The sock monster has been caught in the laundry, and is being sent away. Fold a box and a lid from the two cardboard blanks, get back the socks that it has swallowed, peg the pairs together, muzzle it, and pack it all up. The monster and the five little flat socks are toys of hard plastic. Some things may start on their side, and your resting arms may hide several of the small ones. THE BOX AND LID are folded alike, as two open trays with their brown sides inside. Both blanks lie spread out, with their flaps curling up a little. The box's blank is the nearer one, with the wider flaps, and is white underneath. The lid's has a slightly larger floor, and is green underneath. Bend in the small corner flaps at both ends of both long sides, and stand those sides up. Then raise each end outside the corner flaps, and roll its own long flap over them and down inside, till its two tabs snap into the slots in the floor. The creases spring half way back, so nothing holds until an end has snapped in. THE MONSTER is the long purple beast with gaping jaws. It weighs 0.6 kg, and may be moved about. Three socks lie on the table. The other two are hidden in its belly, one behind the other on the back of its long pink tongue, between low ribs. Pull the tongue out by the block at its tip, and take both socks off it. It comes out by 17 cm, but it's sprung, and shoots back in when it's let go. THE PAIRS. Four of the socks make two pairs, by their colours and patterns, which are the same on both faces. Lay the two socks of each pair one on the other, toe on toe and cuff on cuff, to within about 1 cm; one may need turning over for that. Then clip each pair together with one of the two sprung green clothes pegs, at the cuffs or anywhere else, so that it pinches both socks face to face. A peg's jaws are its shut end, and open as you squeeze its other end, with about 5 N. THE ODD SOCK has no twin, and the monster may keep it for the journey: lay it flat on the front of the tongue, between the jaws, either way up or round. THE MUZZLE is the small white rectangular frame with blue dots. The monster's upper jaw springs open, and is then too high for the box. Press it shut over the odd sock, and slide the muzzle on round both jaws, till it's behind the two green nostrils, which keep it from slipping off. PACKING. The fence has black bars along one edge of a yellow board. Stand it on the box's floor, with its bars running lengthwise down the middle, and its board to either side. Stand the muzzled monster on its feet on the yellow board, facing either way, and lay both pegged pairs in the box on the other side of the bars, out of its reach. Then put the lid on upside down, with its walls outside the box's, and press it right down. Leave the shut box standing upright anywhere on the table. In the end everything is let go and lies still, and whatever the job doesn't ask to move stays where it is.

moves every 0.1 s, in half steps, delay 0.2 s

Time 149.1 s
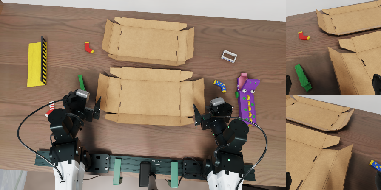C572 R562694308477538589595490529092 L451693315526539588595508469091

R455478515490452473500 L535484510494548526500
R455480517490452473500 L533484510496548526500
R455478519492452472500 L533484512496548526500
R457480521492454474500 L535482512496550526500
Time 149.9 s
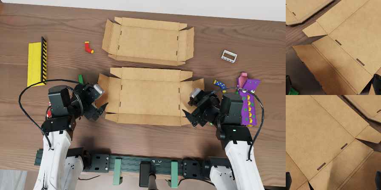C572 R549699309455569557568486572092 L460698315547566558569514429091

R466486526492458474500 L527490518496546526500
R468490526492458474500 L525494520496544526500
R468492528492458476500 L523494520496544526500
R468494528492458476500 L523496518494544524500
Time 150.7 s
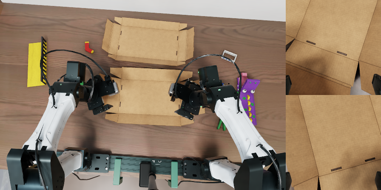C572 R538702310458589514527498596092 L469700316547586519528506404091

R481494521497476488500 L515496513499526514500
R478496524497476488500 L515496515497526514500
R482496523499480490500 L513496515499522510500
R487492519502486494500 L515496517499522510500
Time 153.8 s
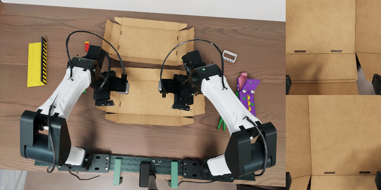C572 R533702315467594501507502600092 L473702318533594496496498400091

L506496506
L506496506
L504496504
R497502484510500497500 L532506504502502494460
R494504468520500495500 L562518502501502490460
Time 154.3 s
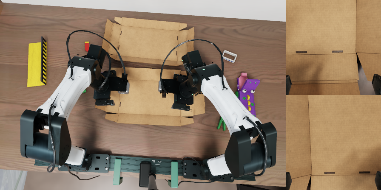C572 R533702315467594501507502600092 L473702318533594497496498400091

R497506448526502492500 L582530497499500486477
R505500458518506493500 L561528484491496489495
R509504459518510493500 L559532478487494487460
R509512457521510491500 L569532483491492485460
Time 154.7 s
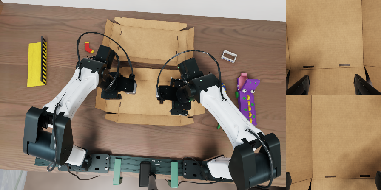C572 R531702311468594509502491600092 L482704320536593499491503400049

R508514443525510488500 L585538480489494483479
R511508461520512493500 L561530478485494487500
R514510465519514491500 L557534478485492487495
R513516461521514491500 L565540484489492487495
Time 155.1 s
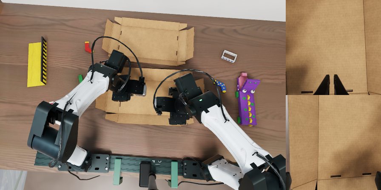C572 R529703304471593521501478598092 L492709319541591500492503400006

R513516451525512490500 L577548477487494485500
R516536463523514490500 L552566474485494491500
R518554477518516493500 L528572476485494493500
R523558484509516491500 L509562479486494497500
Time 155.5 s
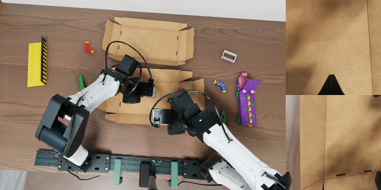C572 R528704298473590533499465594092 L503714319547588500493504400000

R526554492504514494500 L500550476486496501500
R518546503504512498500 L499540478488498501500
R518548503500510498500 L497536478490498501500
R520542497498510496500 L499528480490498501500
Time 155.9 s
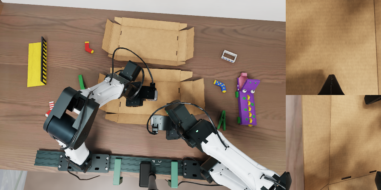C572 R528710296476588540501459591092 L504723318547588498495501400000

R520536495498508496500 L497524480492498501500
R518534497498508498500 L499522484492498501500
R520536497498508498500 L497524482492498503500
R522538497496508496500 L497524482492498503500
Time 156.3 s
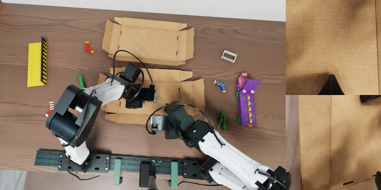C572 R528714297476588541501458591092 L504727316546589497495499400000

R522534497496508496500 L495530482490498503500
R520534497498508496500 L493534480490498505500
R520530495498506498500 L493536478490498505500
R520526495498506498500 L493536478490498505500
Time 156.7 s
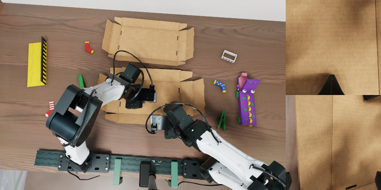C572 R528718298477588541502459591092 L504727316547588496495499400000

R520520493498506498500 L491536479490498507500
R520518493498506496500 L490536477488498507500
R520518493498506496500 L490536477488498507500
R520516493498506496500 L490536477488498507500
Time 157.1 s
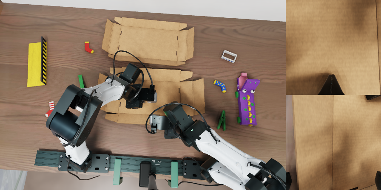C572 R528719298477588541502458591092 L504727317547588497495499400000

R520516493498506498500 L491536479488498507500
R520516493498506498500 L491536479490498507500
R520516493498506498500 L490536477488498507500
R520516493498506498500 L490536477488498507500
R520516493498506498500 L491536479488498507500
R514510495 L491536479488498507500
R506502500 L491536479488498507500
L491536479488498507500
R502498502 L491536479488498507500
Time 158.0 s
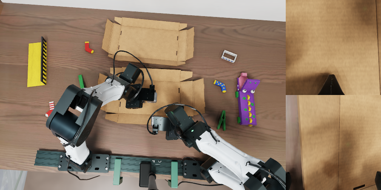C572 R530721297479589539503460592092 L504727317547588497495499400000

R502498502 L490536477488498507500
L491536479488498507500
L491536479490498507500
L490536477488498507500
R500496502 L490536477488498507500
R500496502 L491536479488498507500
L491536479488498507500
L490536477488498507500
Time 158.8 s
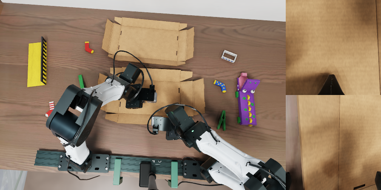C572 R530721297478589540503460592092 L504727317547588497495499400000

R501500510500502500484 L490536477488498507500
R501500516500502500484 L490536477488498507500
R501502518500500500492 L491536479488498507500
R497504516 L490536477488498507500
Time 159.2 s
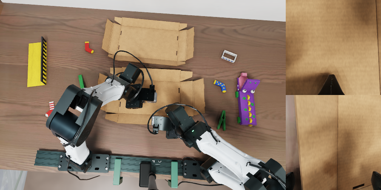C572 R531721297479589540504460591080 L504727317547588497495499400000

R495500514500496498485 L491536479490498507500
R493498511500494498485 L491536479488498507500
R491494511500494500477 L488536477488498507500
R491492513502496500484 L488536477488498507500
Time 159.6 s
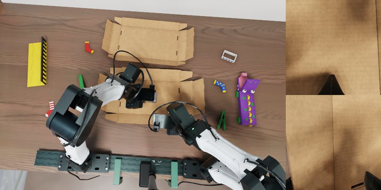C572 R532722299480589540506460591065 L504727317547588497495499400000

R491490513502496500477 L488536477488498507500
R491490513502498500484 L488536477488498507500
R491490511500498500477 L488536477488498507500
R491492511498498500484 L488536477488498507500
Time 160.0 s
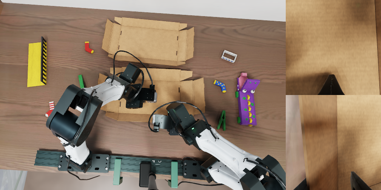C572 R532723298479590539505461592035 L504727317547588497495499400000

R491492509496498500477 L488536477488498507500
R489492509494498502484 L488536477488498507500
R490496503492496503500 L488536477489498509500
R490498501492496503500 L486536475489498509500
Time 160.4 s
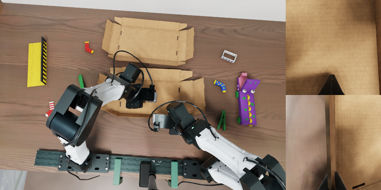C572 R532722299480590539505461592003 L504727317548588497495499400000

R488498501494496502500 L486536477489498509500
R488498501494496502500 L486536475489498509500
R490498501494496502498 L486536475489498509500
R490498501494496502498 L486536477489498509500
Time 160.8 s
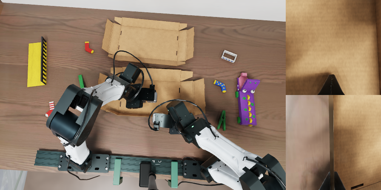C572 R532722299480590538505462592003 L504727317548588497495499400000

R488498501494496502498 L486536475489498509500
R488498501496496502498 L486536477489498509500
R490498501496496502498 L486536477489498509500
R490498499496496502498 L486536477489498509500
R490498499496496502498 L486536477489498509500
R490498499496496502498 L486536477489498509500
R490498499496496502498 L486536475489498509500
R490498499496496502498 L486536475489498509500
R490498501496496502498 L486536475489498509500
R490498501 L486536477489498509500
R490498501 L486536477489498509500
R490498499 L486536477489498509500
R490498499 L486536475489498509500
R490498501 L486536477489498509500
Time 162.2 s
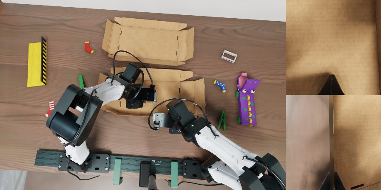C572 R532722299480591537505463593003 L504727317548588497495499400000

R492498501 L486536477489498509500
R492498501492498503498 L491506479490498507500
R494498502488498503498 L493476480490498505500
R492498503484498503498 L497446488494498502500
R494498502490498503498 L506444500
R496498502490498503498 L520420523511498491500
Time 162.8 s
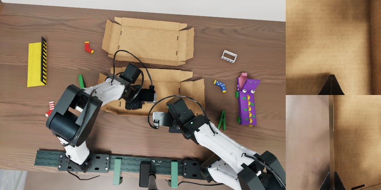C572 R532722299480592533505468594003 L502727314545589492495493400000

R498498502488498503498 L522406523511498491500
R498498504484498503498 L521396521509498491500
R498498504490498503498 L521416519509498489500
R498498504490498503498 L495428508506498494532
